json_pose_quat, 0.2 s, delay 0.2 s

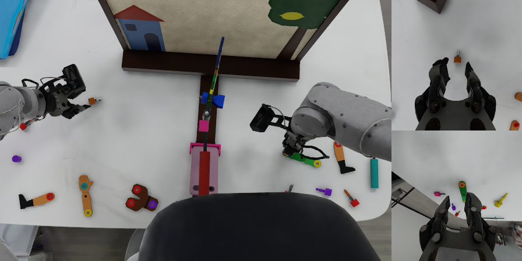R 319 -229 79, -22 3 -97, 83 -52 -21, 36. L 452 366 51, 28 -52 -81, -88 -47 0, 36. Camera 193 31 1072, 17 0 -99, 1 -100 0
{"right": {"position": [0.319, -0.229, 0.079], "rotation": [0.068, -0.868, -0.483, 0.091], "gripper": 0.036}, "left": {"position": [0.452, 0.366, 0.051], "rotation": [0.157, 0.815, -0.491, 0.265], "gripper": 0.036}}

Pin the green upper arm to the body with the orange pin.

{"right": {"position": [0.310, -0.241, 0.062], "rotation": [0.006, -0.841, -0.535, 0.082], "gripper": 0.037}, "left": {"gripper": 0.035}}
